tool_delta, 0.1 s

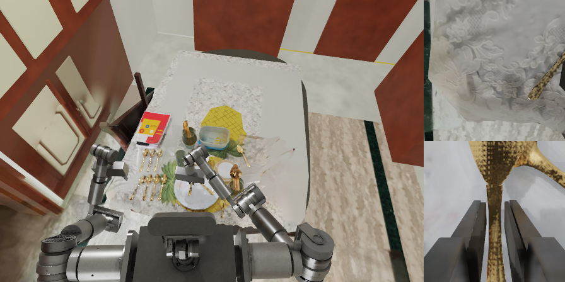R -75 1272 562, 0 100 7, 99 1 -15, 10. L -464 1218 559, 2 100 1, 100 -2 -3, 80. Camera 1316, 2 83 55, 100 -3 0

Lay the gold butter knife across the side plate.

R537521476500499497490 L498498502500500500500
